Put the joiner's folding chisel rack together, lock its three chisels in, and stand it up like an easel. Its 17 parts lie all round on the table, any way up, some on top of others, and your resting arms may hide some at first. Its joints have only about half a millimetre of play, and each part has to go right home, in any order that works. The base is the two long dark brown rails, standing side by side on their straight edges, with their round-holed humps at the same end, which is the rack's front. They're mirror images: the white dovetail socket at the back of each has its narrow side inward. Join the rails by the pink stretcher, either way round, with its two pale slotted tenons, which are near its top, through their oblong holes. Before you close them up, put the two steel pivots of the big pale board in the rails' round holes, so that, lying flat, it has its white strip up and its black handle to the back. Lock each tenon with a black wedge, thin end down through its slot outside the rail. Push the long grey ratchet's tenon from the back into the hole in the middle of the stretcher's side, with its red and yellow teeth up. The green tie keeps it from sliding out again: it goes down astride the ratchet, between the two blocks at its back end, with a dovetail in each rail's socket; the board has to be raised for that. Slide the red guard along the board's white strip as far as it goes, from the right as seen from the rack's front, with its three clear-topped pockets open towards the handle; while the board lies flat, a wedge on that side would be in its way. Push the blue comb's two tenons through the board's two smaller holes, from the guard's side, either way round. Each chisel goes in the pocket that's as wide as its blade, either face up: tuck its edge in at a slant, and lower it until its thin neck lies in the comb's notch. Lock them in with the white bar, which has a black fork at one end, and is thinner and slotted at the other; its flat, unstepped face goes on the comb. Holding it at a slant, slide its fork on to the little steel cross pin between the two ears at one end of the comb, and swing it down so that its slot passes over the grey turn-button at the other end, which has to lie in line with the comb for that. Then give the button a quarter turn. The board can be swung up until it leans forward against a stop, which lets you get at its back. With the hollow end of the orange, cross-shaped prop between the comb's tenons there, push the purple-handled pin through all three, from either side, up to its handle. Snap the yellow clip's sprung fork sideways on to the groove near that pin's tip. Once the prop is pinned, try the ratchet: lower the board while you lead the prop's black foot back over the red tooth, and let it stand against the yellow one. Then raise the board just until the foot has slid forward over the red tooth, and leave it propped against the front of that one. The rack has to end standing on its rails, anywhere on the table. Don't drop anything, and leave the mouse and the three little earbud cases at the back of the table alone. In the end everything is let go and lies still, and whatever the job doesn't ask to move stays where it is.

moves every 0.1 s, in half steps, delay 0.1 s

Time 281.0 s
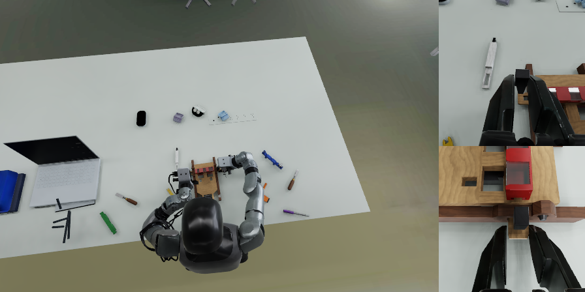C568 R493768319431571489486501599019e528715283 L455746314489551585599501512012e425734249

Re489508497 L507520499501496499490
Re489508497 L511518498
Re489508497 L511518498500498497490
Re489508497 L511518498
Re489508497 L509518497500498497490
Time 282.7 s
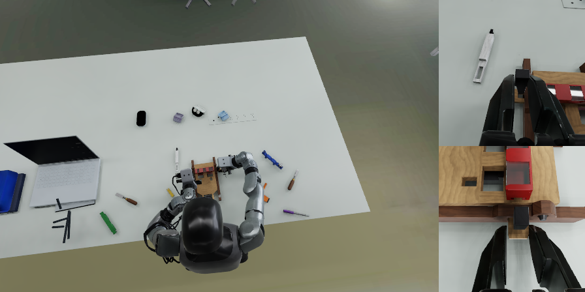C568 R493768319431571489485501599019e528715284 L457751315487551585599499516012e428737248

Re489510497
Re489510497
L501508499
L500514500
L500512500
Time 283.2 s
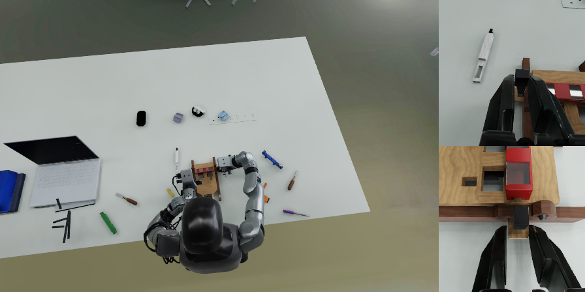C568 R493768319431571489485501599019e528715284 L457752314487551585599499515012e428737247

Re489508497 L500512500
Re489510497 L500514500501500499490
Re489510497 L500514500
Re489510497 L501510501
Re489510497 L504508502
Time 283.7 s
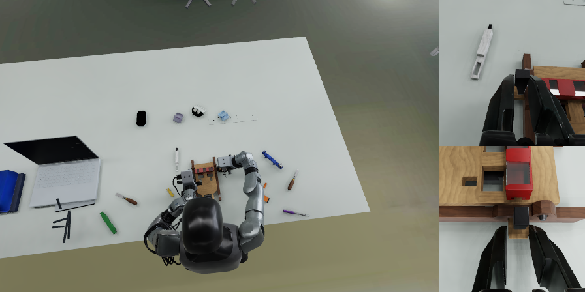C568 R493768319431571489485501599019e528714284 L457754314488550586599498515013e428738246

Re489510497 L503508500
Re489510497 L500506500
Re489510497
Re489510497
Re489510497
L500506500
L501508501501500501490
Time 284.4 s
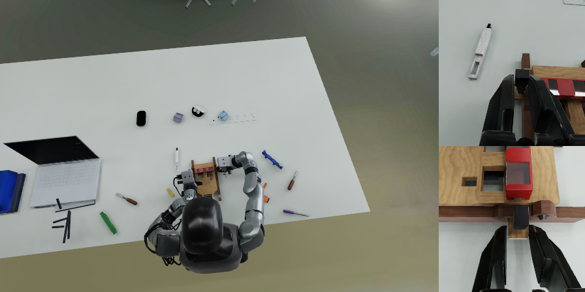C568 R493768319431571489485501599019e528715284 L457755315488550586599498516013e429738245

L501510501
Re489508497 L501508501
Re489510497 L500508500
Re489510497 L501508499
Re489510497 L501506499
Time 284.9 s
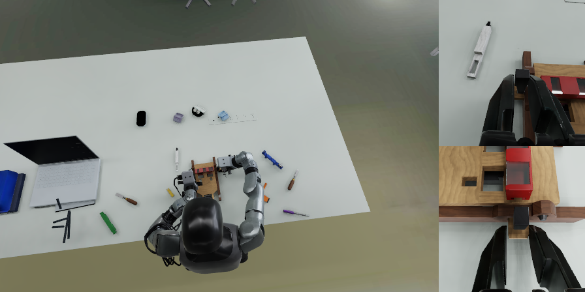C568 R493768319431571489486501599019e528715284 L457757315487549586599498516013e429739245

Re489510497
Re489510497
Re489510497
Re489510497
L503506500
L500510500
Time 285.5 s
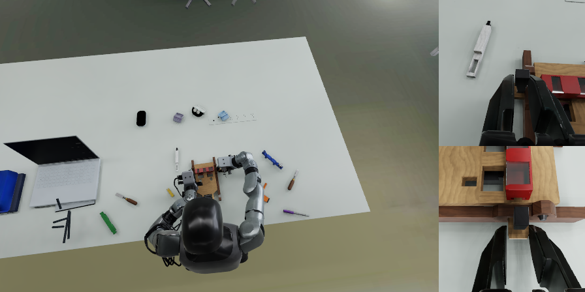C568 R493768319431571489486501599019e528715283 L457757315487549586599498516013e429739244

L500512500
Re489508497 L500512500
Re489510497 L500512500
Re489510497 L500512497
Re489510497 L500510497497500500490
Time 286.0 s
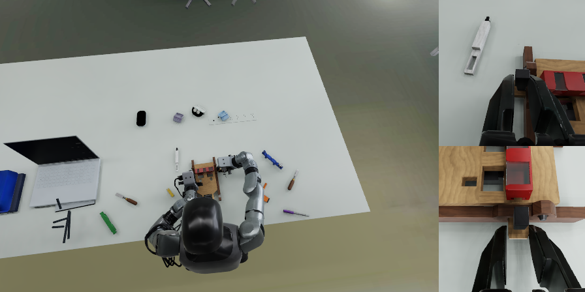C568 R493768319431571489486501599019e528715283 L457759315487549586599498516013e430739244

Re489508497 L500510494
Re489510497 L500512494494500503490
Re489508497 L500514494494500503490
Re489508497 L500518492493502501490
Re489508497 L502518490493502501490
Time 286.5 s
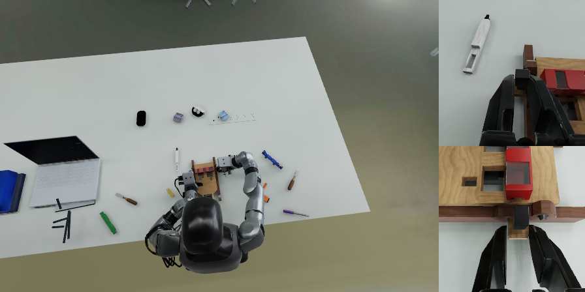C568 R493768319431571489485501599019e528715283 L458760315487549586599498516013e430739243

Re489510497 L500518492493502501490
Re489508497 L500516492494502503490
Re489508497 L500516492494500503490
Re489508497 L499516490494500503490
Re489508497 L497516491493500501490
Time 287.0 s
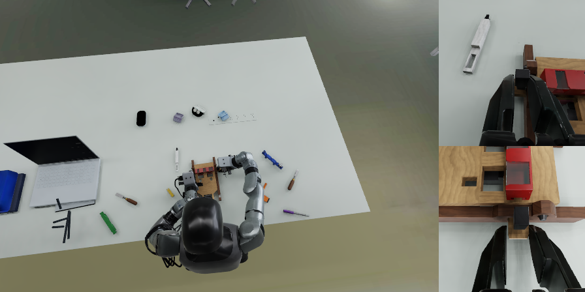C568 R493768319431571489486501599019e528715283 L458760315487549586599498516012e430739243

Re489508497 L499516493493502501490
Re489508497 L500516492491502503490
Re489508497 L500516492491502503490
Re489508497 L499516493493502501490
Re489508497 L500514492493500501490
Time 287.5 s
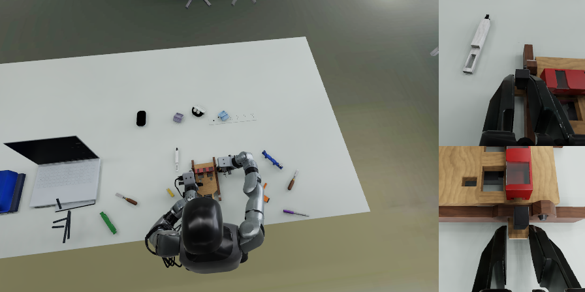C568 R493768319431571489486501599019e528715283 L458760315487549586599499516012e430739243

Re489508497 L499514493493500501490
Re489508497 L499516490493500501490
Re489508497 L500514492493502501490
R499500501500500500514 L499508496496500501490
R500500500500500500514 L500502500500500500490
R520482503500500500511 L500502500500500500514
R537464504e549456509 L499504499499500501511
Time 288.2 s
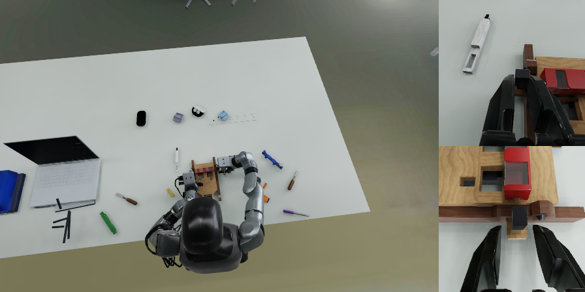C568 R494768319431571489486501599032e530713284 L458760315487549586599499516014e430739243

R557456502499504499527 L500496489499500501507
R553460495497506500527 L503488480
R547470492497506500515 L504484477
R548474493497510500500 L504484477
R561472500497516497500 L504484477
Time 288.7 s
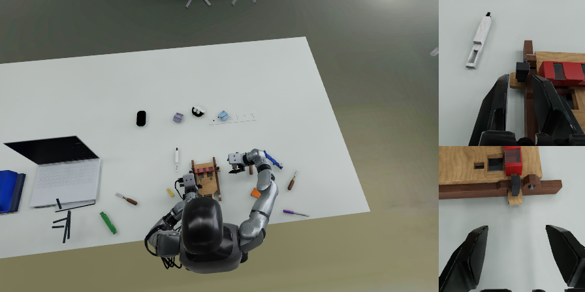C568 R508759320431572494493502600058e541703283 L458759311486549586599499516022e429739242

R572468504499520496500 L505484476
R538480500499512499500 L505488485
R542484504497520497500 L505494490
R556486510496530496500 L502500496
R549488511499528496500
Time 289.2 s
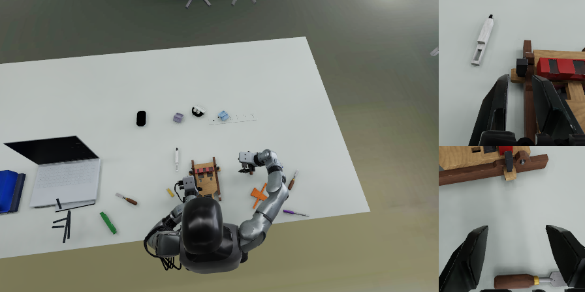C568 R520755321434575502507504600058e548698280 L458757309486549586599500516022e429739240

R544494511497530497500
R549496514497536494500
R563496517496544493500
R560498517496544493500
R562500519496544493500
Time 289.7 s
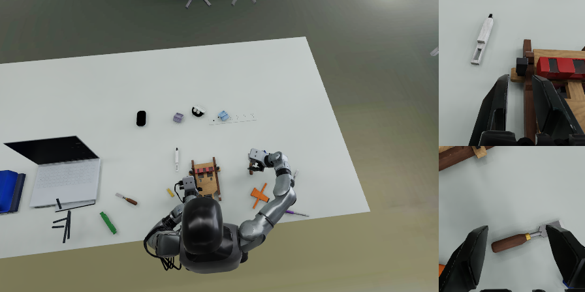C568 R534754324442579519538505592058e553693276 L458757308487549586599499516022e429739240

R563500520497544491500
R566500520497546491500
R569498520496548490500
R570502519496546490500
R566504518497542491500
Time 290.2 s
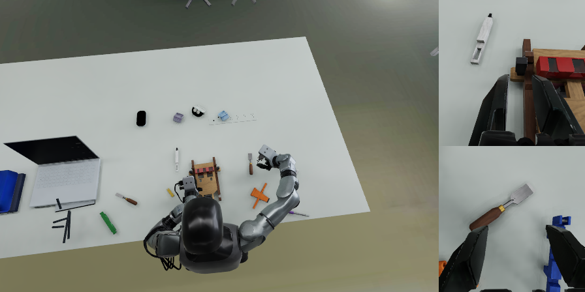C568 R548754328457584533567505574058e555692275 L458757308487550586599499516022e429739240

R552504514499532493500
R541510508499524496500
R534514507499518496500
R531514507500516497500
R525508506500514497500
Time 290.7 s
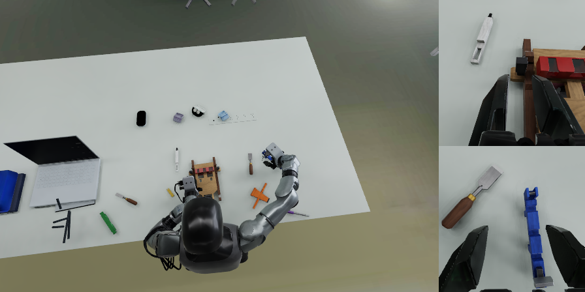C568 R556757330468586538579502561058e554694275 L458757308487550586599499516022e429739240

R522506506501512499500
R520506503500510497500
R520508503500510497500
R520508503500510497500
R517506503501508499500
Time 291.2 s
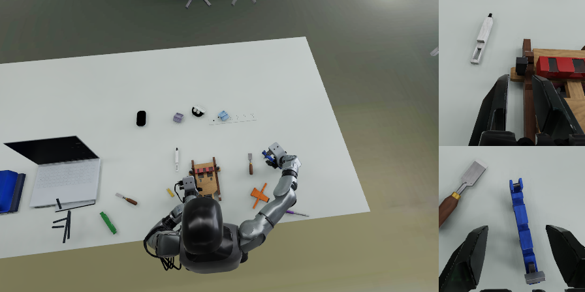C568 R560759331472587540583501555058e553696276 L458757308487550586599499516022e429739240

R513502502
R507500502
R503502500
R503500500
R504500499
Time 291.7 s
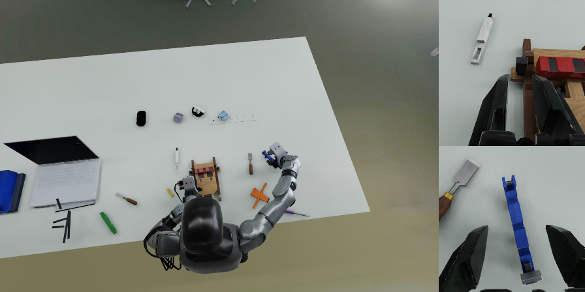C568 R561759332473587541584501553058e553697276 L458757308487550586599499516022e429739240

R504500499
R504500499
R504500499
R504502499
R504502499
R504500499
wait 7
R506512500
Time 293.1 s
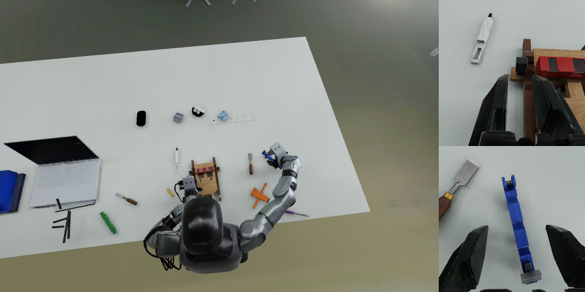C568 R561759331473587542585501553058e553698276 L458757308487550586599499516022e429739240

R506522500499502499500
R508522503
R503516506
R501508507
R503504506
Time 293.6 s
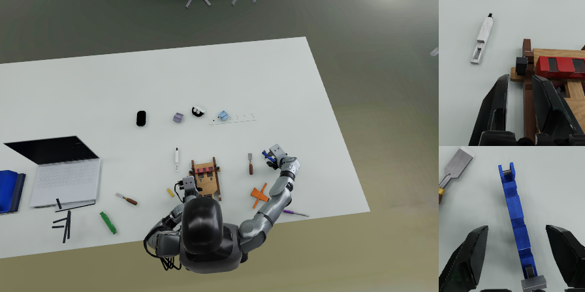C568 R562764331474588541585501553058e550704277 L458757308487550586599499516022e429739240

R501508504
R500514503
R503506503
R504498504
R503496503
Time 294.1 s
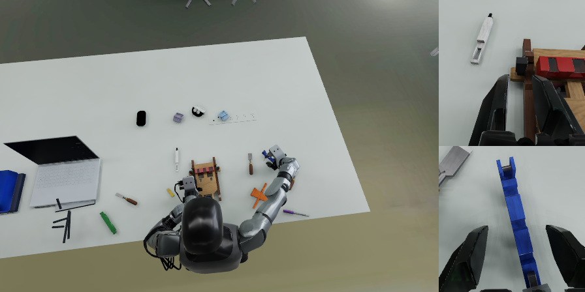C568 R562766331474587541585501553058e548708278 L458757308487550586599499516022e429739240

hold
hold
hold
R499500501500500500460
R500500500500500500460
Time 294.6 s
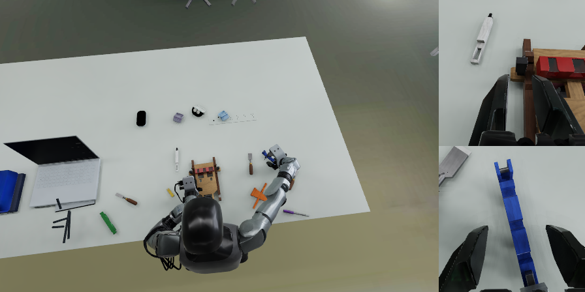C568 R562766332474587542585501552045e548708278 L458757308487550586599499516022e429739240

R500500500500500500460
R500502500500500500474
R501502499499500499486
R501500499499500499486e504492499
R501502499499500499486e506492500
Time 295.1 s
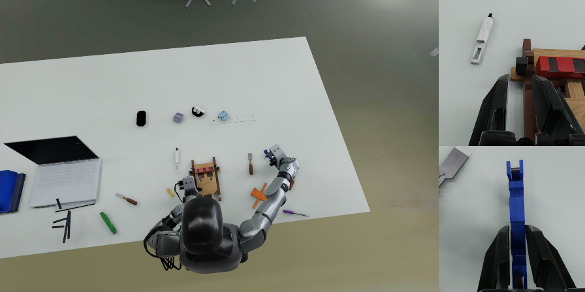C568 R562765332474587542585501552014e548708278 L458757308487550586599499516022e429739240

R500498500
R500494500
R497494500e514478498
R499496499e513480496
Re510486496
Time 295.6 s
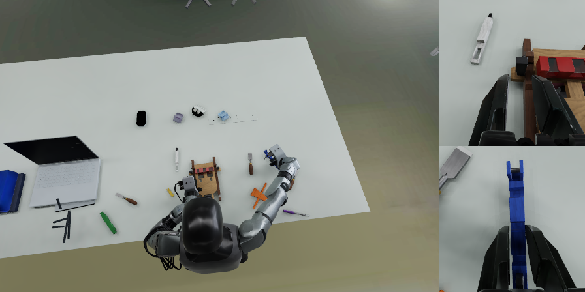C568 R562765332474587541585501552014e548707278 L458757308487550586599499516022e429739240

hold
R497500503
hold
R504500502
hold
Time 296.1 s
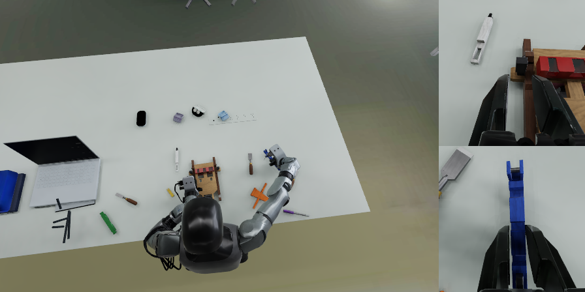C568 R562765332473587542585501552014e549705278 L458757308487550586599499516022e429739240

hold
R504498499
hold
hold
hold
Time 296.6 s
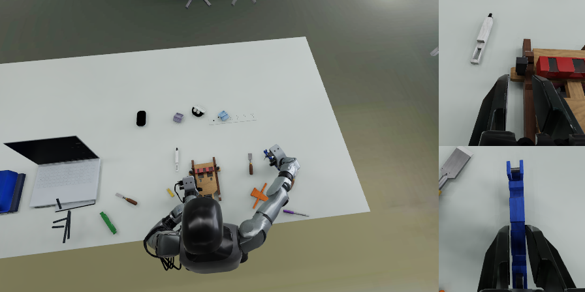C568 R562765331473587541585502552014e549706278 L458757308487550586599499516022e428739240

hold
hold
R499472501 L508498482509510489527
R494448500 L517496462518520481527
R458454485497486503490 L521488458525524477515
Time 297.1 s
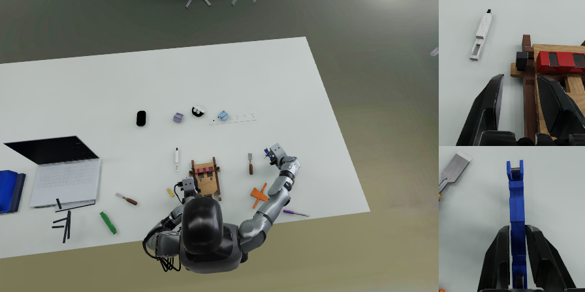C568 R563758333475586545586499551014e551701277 L459759304493549587599495511047e427738236

R432476471493476501490 L526480467528526477500
R429488468493474501490 L522482474525522480500
R426494468494472500490 L519484474523520481500
R419498469496470501490 L518490472522518482500
R413496469497468500490 L517492468520520484500
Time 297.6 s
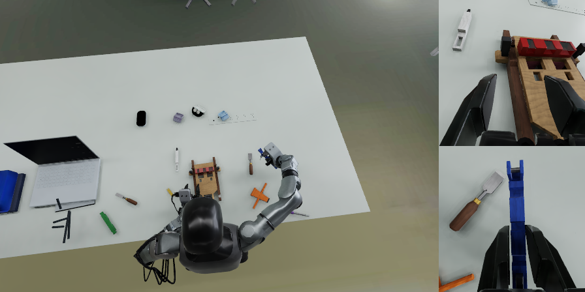C568 R550752328468587538576500565014e555687273 L463757297514534593597478494048e422734224

R438500478497476500490 L513492479514514489500
R437500477497476500490 L512492478514514489500
R430498478499474501490 L515494472516516488500
R412496473499468501490 L515498464517520486500
R410498472499466501490 L517496462520520484500
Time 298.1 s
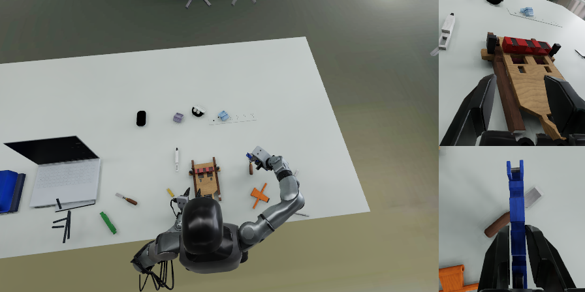C568 R536751323461587531563500578014e555683272 L465755292528521594593470479048e421731219

R409496470499466501490 L517496462519522482500
R407494472500466500490 L517496459519522482500
R406492473501466501490 L512498472512514489500
R405492472501464501490e485500517 L505502485503506494500
R407492472500466503490 L504502493
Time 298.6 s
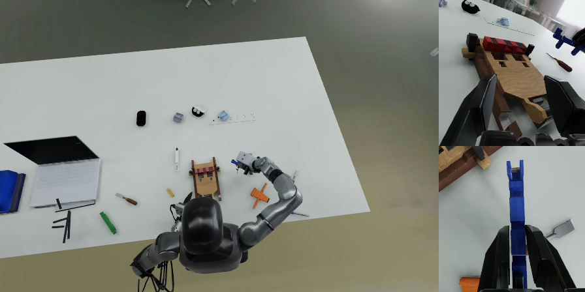C568 R519751317456587521543500590014e553681274 L468754286540507591587465465048e422730216

R405488474501464501490 L504504493
R406490473501466501490 L503504494
R409488473503466503490 L503504494
R407488472501466504490 L503504494
R407486472500466503490 L503504494
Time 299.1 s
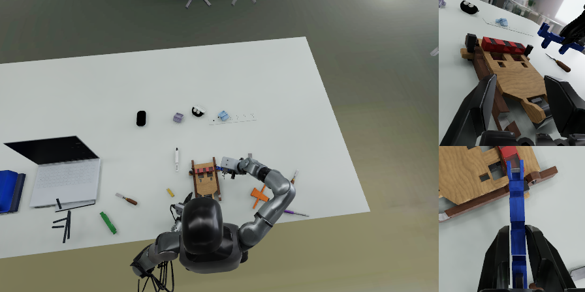C568 R501750311453588510520500598014e547680279 L468754286540507591587465464048e422730216

R406486470500466503490 L503504494
R409490470500466503490 L502504496
R419492475501470504490 L502504496
R430492481501476504490 L500502497
R440492483501480504490
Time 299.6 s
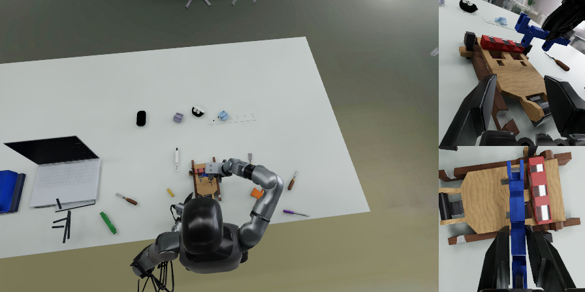C568 R487749307452588500500500600014e538681284 L468755286541507591586465464048e422730216

R452492487501484504490
R464500490501488504490
R472506493501492504490
R476510492501492504490
R479510492500494503490
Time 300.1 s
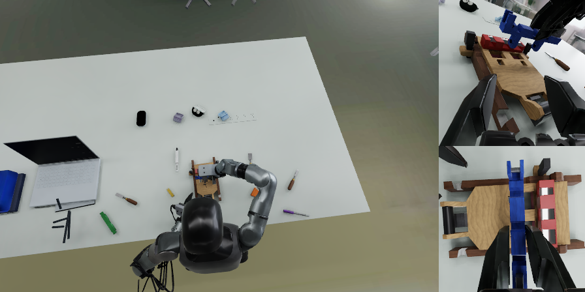C568 R480751305452588496492500600014e533682286 L468755285541508591586464464048e422730216

R479510492500494503490
R480510494500494503490
R480510494498494504490
R483506494500494506490
R486502494500496503490
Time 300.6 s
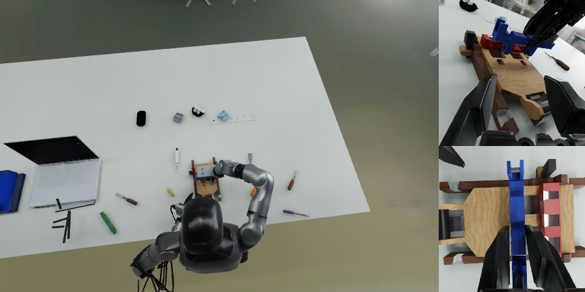C568 R478754305452588495490500600014e531684287 L468755285541507591586464464048e422730216

R487498493
R489498491
R489496494
R487496493
R489496491
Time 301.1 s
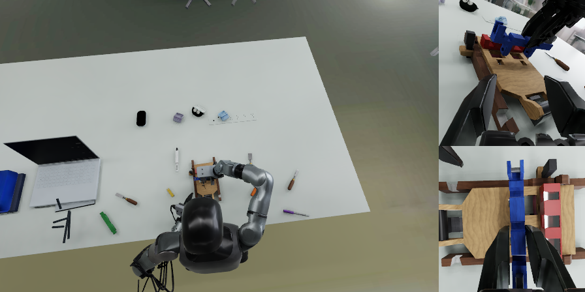C568 R478754305452588496490499600014e531685287 L468755285541507591586464464048e422730216

R489496491
R489496491498496504490
R487496493
R487496493498496504490
R489496491
R489496491
R489498491
R492502491
R493508493497500503490
R496512496496502501490
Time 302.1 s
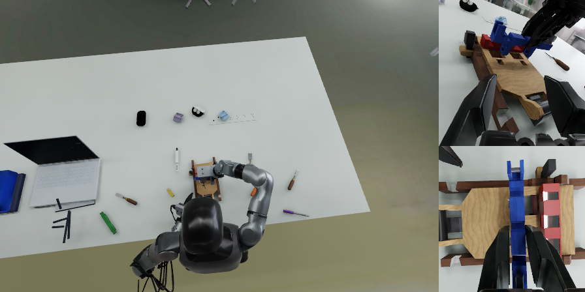C568 R479755305452587495490500600014e531685287 L468755285541507591586464464048e422730216

R495508494
R492502494
R490498493
R490498493
R489500491
R489498491
R489498491
R490498490
R490498490
R490498490
R489498491
R489498491
R490498493
R490498493
R486498488
R482496487496498504490
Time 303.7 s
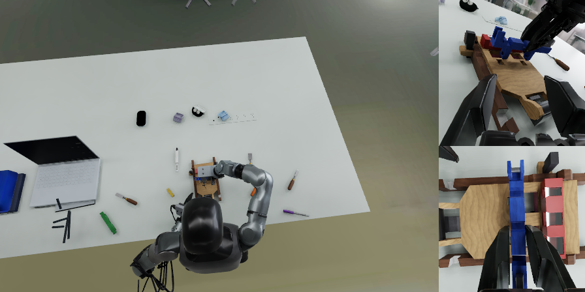C568 R479756305452588495491501600014e531686288 L468755285541507591586464464048e422730216

R483496488
R487494493
R490496495
R493496496
R493496496
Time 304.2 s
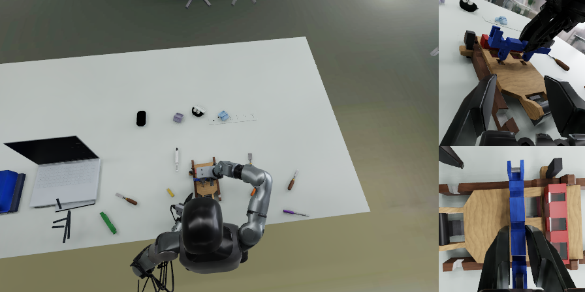C568 R477756303451587494491502600014e531686288 L468755285541507591586464464048e422730216

R493496496
R493496496
R493496496
R494498497
R496498498
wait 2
R503502503499500499490
R508502506497498497490
R508502506
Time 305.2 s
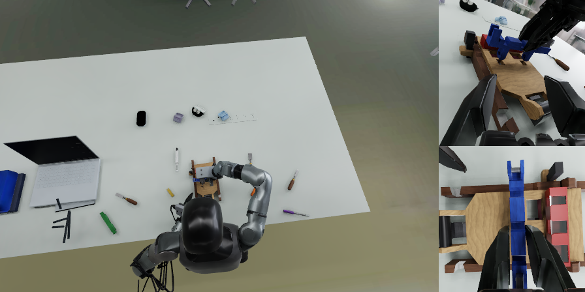C568 R477756303451587493491503600014e530686288 L468755285541507591586464464048e422730216

R505502506
R504504502
R504504502
R504504502
R504502502
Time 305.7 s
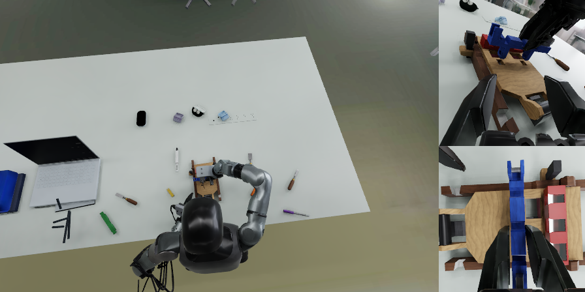C568 R477756304451587492491504599014e530686288 L468755285541507591586464464048e422730216

R504502502
R504504502
R504504502
R504502502
R504502502
R504504502
R504502502
R504502502
R504506502
R506510503
R506514503500498500490
R506514503
R504510504
R503506503
R504504502
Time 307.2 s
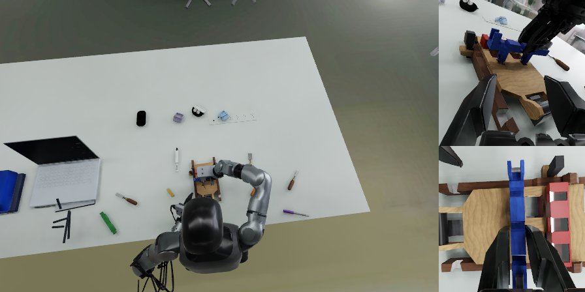C568 R478757304451587491490504599014e530688288 L468755285541507591586464464048e422730216

R504504502
R504504502
R504504502
R503504500
R504502502
R503502500
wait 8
R500506500499500499490
R501510499
R500514500
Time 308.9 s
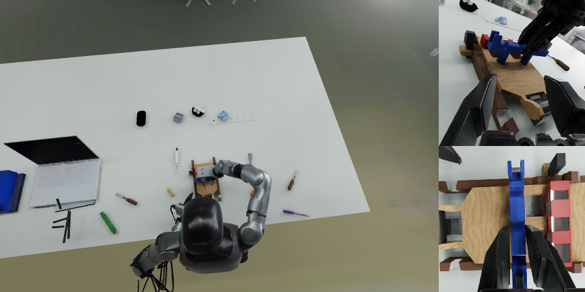C568 R478758304452587491490505599014e530688288 L468755285541507591586464464048e422730216

R501514501
R500514503
R501514501
R501514501
R501514501
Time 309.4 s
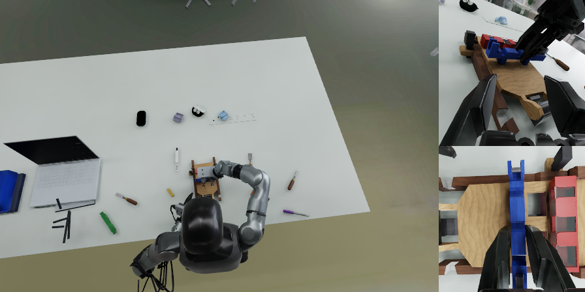C568 R478761304452587491490505599014e529690288 L468755285541507591586464464048e422730216

R501516499
R503514500499500499490
R504514499
R506512497497500497490
R507512496
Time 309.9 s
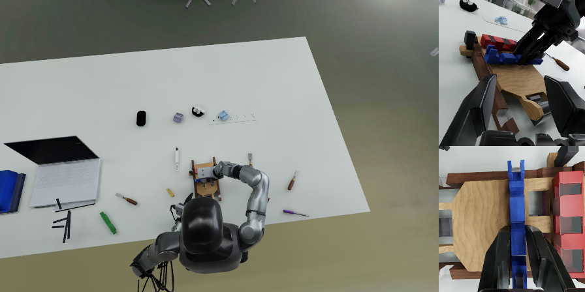C568 R478763304452587491490505599014e529692289 L468755285541507591586464464048e422730216

R509514495
R509514495
R509512495
R509512495497500494490
R509512495497500494490
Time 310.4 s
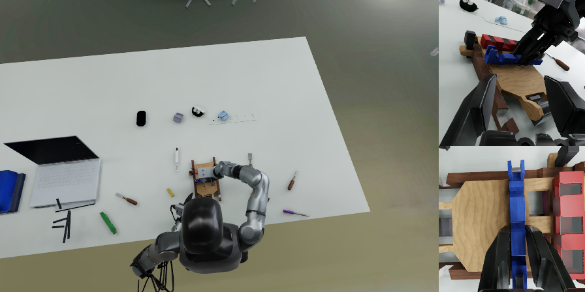C568 R478763304451587490489505599014e529692289 L468755285541507591586464464048e422730216

R509512495497500494490
R509512495
R509512495
R509512495
R509512495
R509512495
R509512495
R509512495
R509512495
R504506496499500499490
R501502499
R501502499499500499514
R501502499499500499514
R501502499501500499511
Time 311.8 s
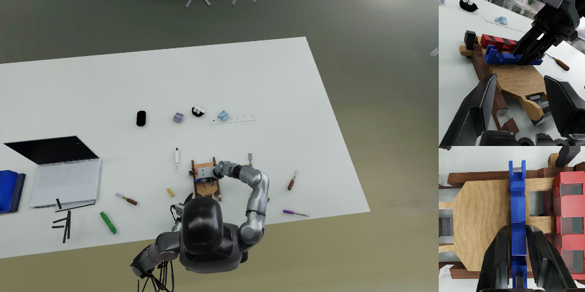C568 R478763303451587488488507599025e529692289 L468755285541507591586464464048e422730216

R501504504
R503504503
R503504503
R503504503
R508480506
R514456506
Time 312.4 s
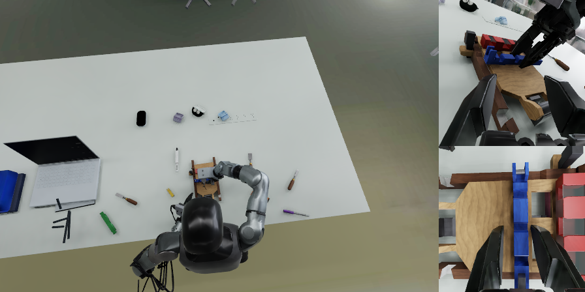C568 R478763304452587490489505599026e529691288 L468755285541507591586464464048e422730216

R516446502504486496500
R511452495507470493500
R511470495510460490500
R516482499513458490500
R513492499513458490500
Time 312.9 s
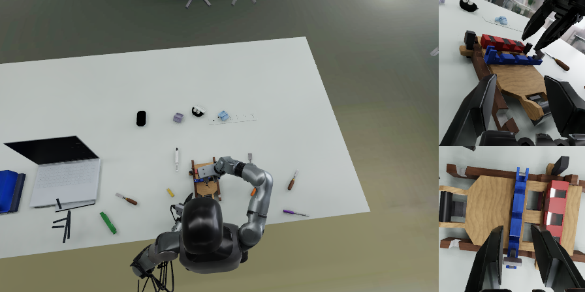C568 R482754304458590486469500595026e531684288 L468755285541507591586464464048e422730216

R511492503516458491500
R513494505516458491500
R513494505516456491500
R513496505516456491500
R511496506517456489500
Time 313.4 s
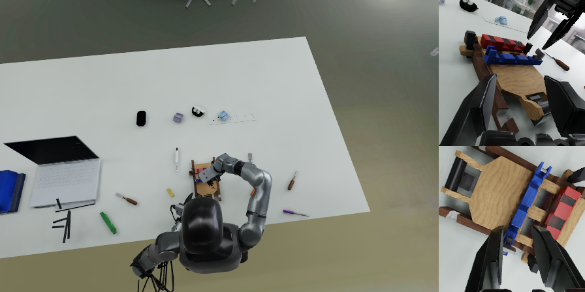C568 R484753304469594484440494580026e529683288 L468755285541507591586464464048e422730216

R511496506517458489500
R511496506516458491500
R513498505514458489500
R513498505514458489500
R513496505517458489500
